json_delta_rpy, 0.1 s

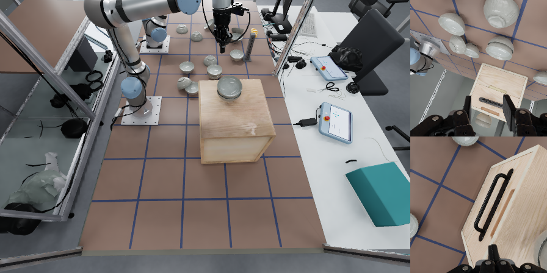R 519 -356 460, 11 -24 -96, 47 -84 26, 0. L 556 342 308, -25 -85 -46, 93 -8 -37, 40. Camera 415 -1128 997, 2 48 -88, 100 -1 2

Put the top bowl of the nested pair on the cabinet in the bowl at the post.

{"right": {"position": {"x": 0.8, "y": -16.2, "z": 6.2}, "rotation": {"roll": 0.8, "pitch": -0.2, "yaw": -1.6}, "grip": 0.46}}
